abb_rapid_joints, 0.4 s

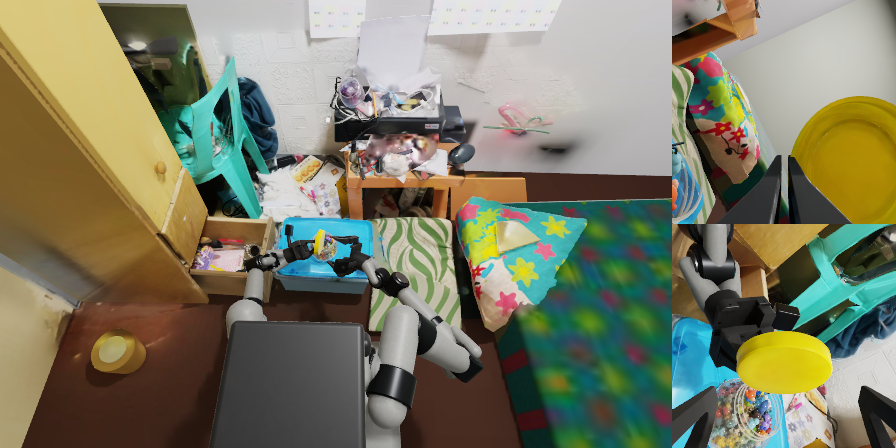R joints 4 52 -25 -130 -19 -11 -23, 427 -5 239, 49 84 -23, 63 -16 76, 89. L joints -2 11 3 -79 42 53 -74, 495 47 166, 30 -92 27, -43 12 89, 4. Camera -166 -32 1327, 54 1 -84, 3 -100 0
T_ROB_R: MoveAbsJ [3.7,51.7,-24.5,-129.9,-19.1,-10.6,-22.5], vmax, fine, tool0;
T_ROB_R: g_MoveTo 88.9;
T_ROB_L: MoveAbsJ [-2.4,10.5,3.0,-79.4,41.6,52.9,-74.2], vmax, fine, tool0;
T_ROB_L: g_MoveTo 4.0;

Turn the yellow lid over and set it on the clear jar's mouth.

T_ROB_R: g_MoveTo 90.0;
T_ROB_L: MoveAbsJ [-2.8,10.7,2.7,-79.6,41.7,52.7,-73.6], vmax, fine, tool0;
T_ROB_L: g_MoveTo 0.0;
